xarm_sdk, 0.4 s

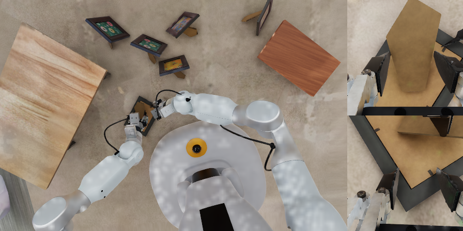R 301 170 26, -8 62 -78, 99 16 3, 46. L 320 234 61, 41 -12 -90, -26 -97 1, 54. Camera 467 -19 1162, -20 8 -98, -31 -95 -1
right.set_servo_cartesian([300.7, 170.4, 25.8, 178.1, -38.4, 100.2])
right.set_gripper_position(411)
left.set_servo_cartesian([320.3, 234.4, 60.6, 179.5, -25.3, -14.8])
left.set_gripper_position(474)

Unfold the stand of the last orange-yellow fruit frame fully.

right.set_servo_cartesian([298.5, 162.7, 19.1, 178.6, -37.3, 99.9])
right.set_gripper_position(404)
left.set_servo_cartesian([310.9, 236.0, 71.8, 179.1, -32.1, -14.5])
left.set_gripper_position(117)
